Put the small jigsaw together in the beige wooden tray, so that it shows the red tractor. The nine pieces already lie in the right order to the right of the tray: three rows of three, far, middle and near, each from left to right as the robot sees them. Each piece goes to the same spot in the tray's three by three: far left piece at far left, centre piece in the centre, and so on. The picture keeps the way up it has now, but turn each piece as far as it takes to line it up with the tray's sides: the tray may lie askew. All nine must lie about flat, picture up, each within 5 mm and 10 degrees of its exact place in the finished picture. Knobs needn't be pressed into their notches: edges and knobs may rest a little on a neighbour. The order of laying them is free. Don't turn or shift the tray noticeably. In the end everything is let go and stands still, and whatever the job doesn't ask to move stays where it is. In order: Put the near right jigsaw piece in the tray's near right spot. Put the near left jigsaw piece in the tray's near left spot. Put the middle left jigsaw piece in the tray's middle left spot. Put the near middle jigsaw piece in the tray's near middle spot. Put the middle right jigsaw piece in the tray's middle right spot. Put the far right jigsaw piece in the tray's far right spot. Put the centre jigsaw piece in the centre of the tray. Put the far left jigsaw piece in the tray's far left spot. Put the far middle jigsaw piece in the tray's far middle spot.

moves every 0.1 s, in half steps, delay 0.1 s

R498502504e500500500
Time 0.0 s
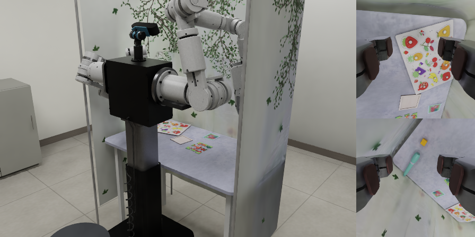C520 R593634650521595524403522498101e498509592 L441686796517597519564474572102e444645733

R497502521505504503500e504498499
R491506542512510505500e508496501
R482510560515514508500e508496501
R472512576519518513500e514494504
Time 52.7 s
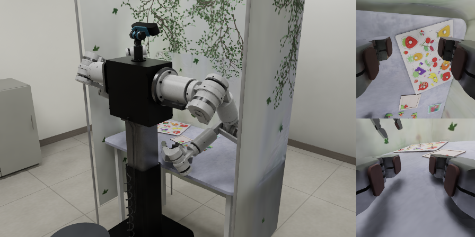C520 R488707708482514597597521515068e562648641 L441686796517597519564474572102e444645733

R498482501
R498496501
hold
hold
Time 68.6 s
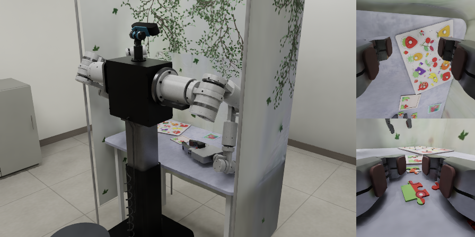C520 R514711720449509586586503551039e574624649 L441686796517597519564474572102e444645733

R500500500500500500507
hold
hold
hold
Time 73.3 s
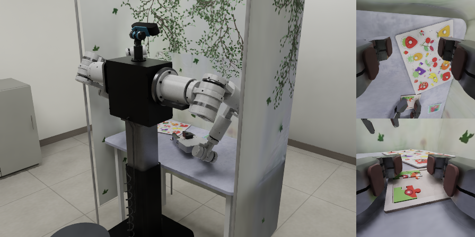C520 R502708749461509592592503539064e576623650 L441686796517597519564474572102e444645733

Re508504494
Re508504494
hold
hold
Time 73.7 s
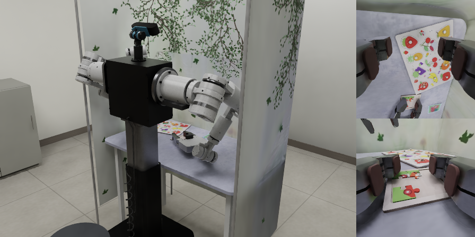C520 R502708749461509592592503539068e577624649 L441686796517597519564474572102e444645733

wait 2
R500494494e500494503
R503480485e498480510
R504478483e498478510
R502490493e498490504
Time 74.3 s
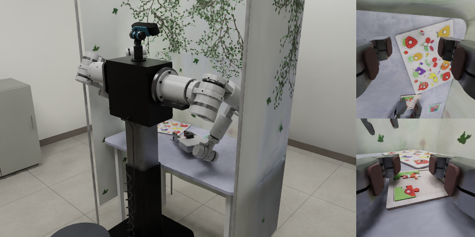C520 R503706747461509592592504539068e577622650 L441686796517597519564474572102e444645733

hold
hold
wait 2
R498498491501502502500e497508500
R491496468501508507500e490524495
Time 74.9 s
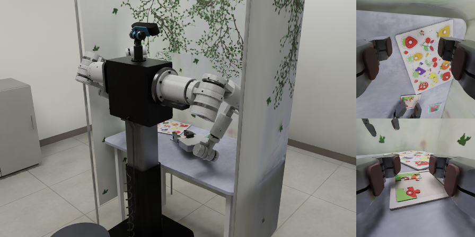C520 R503705746461508592592503539068e576621650 L441686796517597519564474572102e444645733

R488494437499516514500e484544490
R496494412497522518500e477560485
R507500394494528518500e470572481
R522506384492530515500e464576476
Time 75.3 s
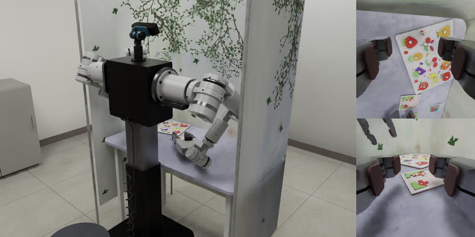C520 R503703732474505596596513525068e573630648 L441686796517597519564474572102e444645733

R531508382489530512500e462572474
R534510395487528506500e465562474
R530512414487522503500e472548479
R519508445493514501500e483530486
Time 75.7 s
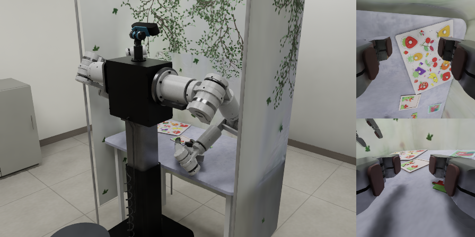C520 R511704709495512599598520502068e566643643 L441686796517597519564474572102e444645733

R503504479e492512494
R499502496
hold
hold
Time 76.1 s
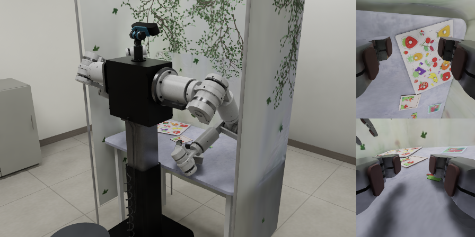C520 R512705705499514599598520498068e564647641 L441686796517597519564474572102e444645733

hold
R500508500
R500518500
R500518500
R500512500
R500510500
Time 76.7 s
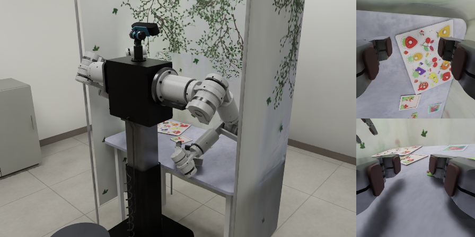C520 R512707705499514599598520498068e563648641 L441686796517597519564474572102e444645733

R500512500
R494506505
R486502512
R483502514
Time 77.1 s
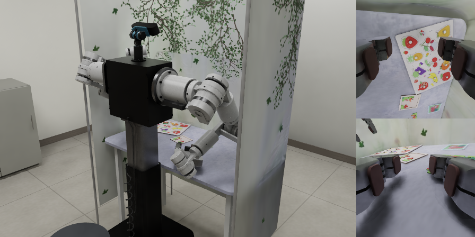C520 R512709706499513599598519498068e563649640 L441686796517597519564474572102e444645733

R483500514
R485500513
R485500513
R483500514
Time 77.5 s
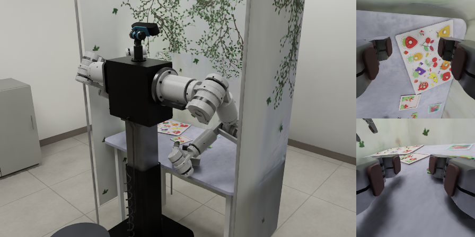C520 R509709709500513599598519498068e561649641 L441686796517597519564474572102e444645733

R483500514
R483500514
R483502514
R483502514e505502496
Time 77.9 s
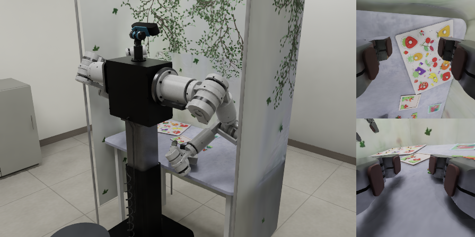C520 R505709712500513599598519498068e559649642 L441686796517597519564474572102e444645733

R485500513e509502495
R495502507
R494500508
R488500510
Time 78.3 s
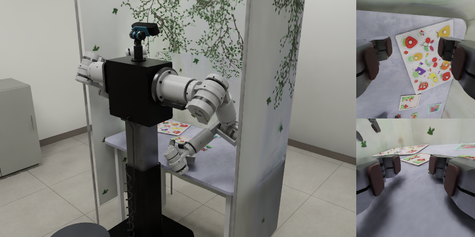C520 R502709714499513599598519498068e559649642 L441686796517597519564474572102e444645733

R489500509
R491500508e509502495
R491500508e509504492
R494502508
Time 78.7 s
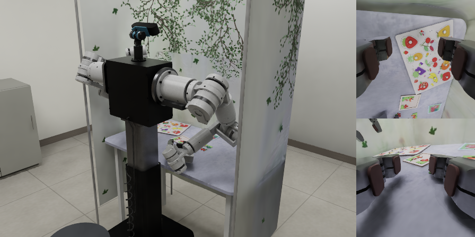C520 R500708716499513599598520499068e559650642 L441686796517597519564474572102e444645733

R494502505
R498492501
R500484500
R500476500
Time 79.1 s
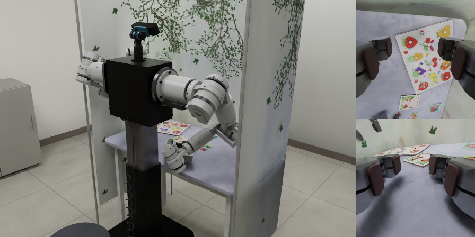C520 R499708717499514599598520498068e559650641 L441686796517597519564474572102e444645733

R500470500e517488504
R498480501e514494498
R503496500
hold
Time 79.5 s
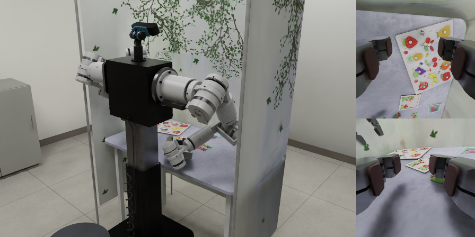C520 R499704717499514599598520498068e561648642 L441686796517597519564474572102e444645733

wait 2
R500498503503496500500e505492503
R502492509509486498500e513476512
R508488512515474496500e522456520
R515490511518466493500e528442526
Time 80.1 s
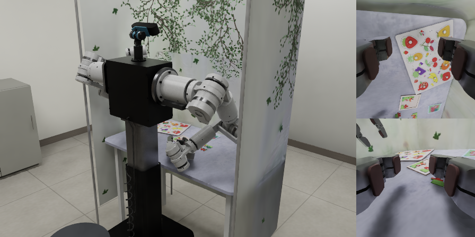C520 R499702718492509599598520506068e563644644 L441686796517597519564474572102e444645733

R525496505515458490500e529432528
R534506497510454487500e530422527
R548512491504456483500e529424522
R556520486497460481500e527430516
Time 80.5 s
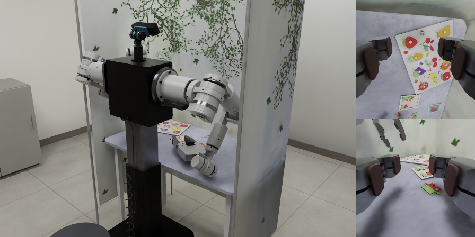C520 R504703718461502592592512538068e569631649 L441686796517597519564474572102e444645733

R554518486494470484500e520442512
R538512492497482490500e511466507
R517502499499494496500e504488502
hold
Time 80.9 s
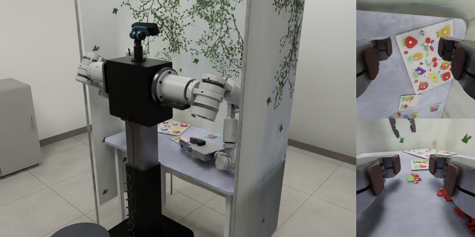C520 R513706716446509583584506554068e572621651 L441686796517597519564474572102e444645733

hold
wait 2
R500512500502500499500e502512496
R500534500503500497500e506530485
R499538498502500496500e507532484
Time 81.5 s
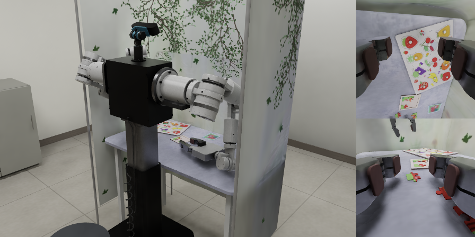C520 R513708716445509583584504555068e573621651 L441686796517597519564474572102e444645733

R500520500e504514492
hold
hold
hold
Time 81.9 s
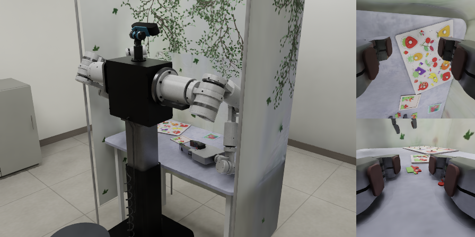C520 R513711716445509583584503555068e573625649 L441686796517597519564474572102e444645733

hold
R502500499500500500494
R502500499500500500494
hold
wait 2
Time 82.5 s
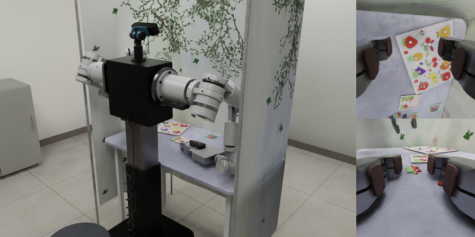C520 R513711716445509583584503555062e573625649 L441686796517597519564474572102e444645733

hold
R500500500500500500494
R500500500500500500494
hold
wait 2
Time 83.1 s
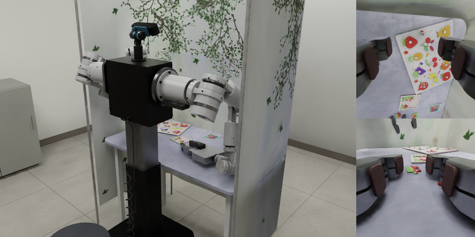C520 R513711716445509583584503555055e573625649 L441686796517597519564474572102e444645733

hold
R500500500500500500492
R500500500500500500492
hold
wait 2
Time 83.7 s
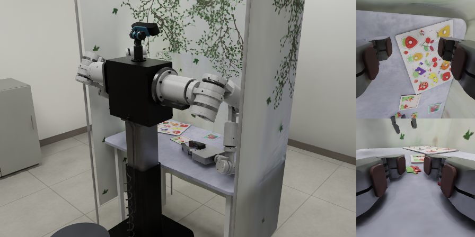C520 R513711716445509583584503555047e573625649 L441686796517597519564474572102e444645733

hold
R500500500500500500494
R500500500500500500494
hold
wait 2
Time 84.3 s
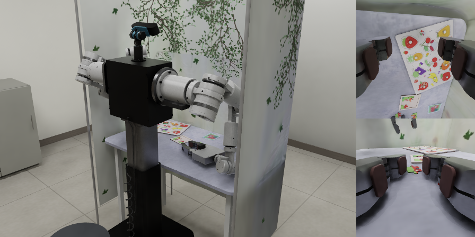C520 R513711716445509583584503555041e573625649 L441686796517597519564474572102e444645733

hold
R500500500500500500494
R500500500500500500494
R500500500500500500507
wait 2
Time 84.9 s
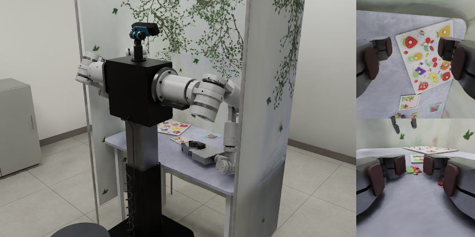C520 R513711716445509583584503555035e573625649 L441686796517597519564474572102e444645733

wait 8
R497488505e503488503
R493464514e509464511
R492458515e509458511
R496478508e504480505
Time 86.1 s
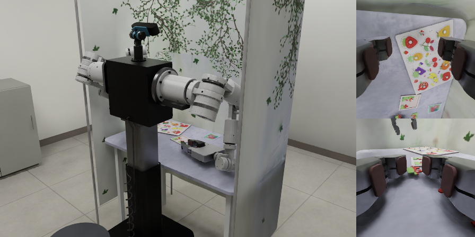C520 R512707717445509583584503555035e574621650 L441686796517597519564474572102e444645733

R500492503
hold
hold
hold
